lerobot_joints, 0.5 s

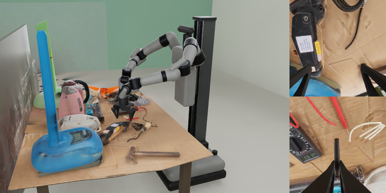R joints -55 28 -67 -94 -41 -6 -77, 461 -21 89, 12 -6 -99, 44 90 0, 8. L joints -57 44 -51 -70 -26 -32 -76, 519 263 136, 0 0 -100, -71 70 0, 89. Camera 914 1700 813, -32 -88 -34, -94 34 0
{"right_j1.pos": -54.6, "right_j2.pos": 28.3, "right_j3.pos": -67.0, "right_j4.pos": -94.0, "right_j5.pos": -40.6, "right_j6.pos": -5.8, "right_j7.pos": -76.8, "right_grip.pos": 9, "left_j1.pos": -57.0, "left_j2.pos": 44.2, "left_j3.pos": -51.1, "left_j4.pos": -69.9, "left_j5.pos": -25.5, "left_j6.pos": -31.8, "left_j7.pos": -76.0, "left_grip.pos": 98}

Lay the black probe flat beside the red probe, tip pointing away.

{"right_j1.pos": -55.5, "right_j2.pos": 23.8, "right_j3.pos": -74.7, "right_j4.pos": -101.0, "right_j5.pos": -46.6, "right_j6.pos": -14.6, "right_j7.pos": -75.1, "right_grip.pos": 0, "left_j1.pos": -57.0, "left_j2.pos": 44.2, "left_j3.pos": -51.1, "left_j4.pos": -69.9, "left_j5.pos": -25.5, "left_j6.pos": -31.8, "left_j7.pos": -76.0, "left_grip.pos": 100}
